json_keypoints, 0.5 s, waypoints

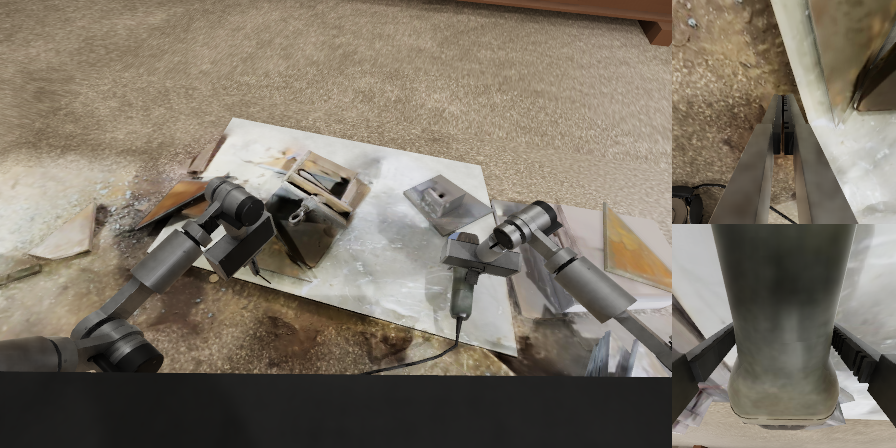R 566 -342 85, 28 -10 -95, 27 96 -2, 70. L 535 217 133, 0 -1 -100, 81 -59 0, 2. Base. Camera 148 -1 874, 59 1 -81, 1 -100 -1
{"right": {"points": [532.8, -329.4, 199.9, 554.4, -384.8, 86.4, 578.3, -298.5, 84.2]}, "left": {"points": [535.5, 217.9, 252.7, 543.9, 210.6, 132.7, 525.8, 223.9, 132.7]}, "base": [0.0, 0.0, 0.000]}

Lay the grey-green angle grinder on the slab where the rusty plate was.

{"right": {"points": [554.5, -214.3, 198.9, 581.8, -256.0, 85.2, 595.8, -193.9, 83.6]}, "left": {"points": [535.4, 218.1, 252.8, 543.0, 211.5, 132.8, 526.9, 223.3, 132.8]}}
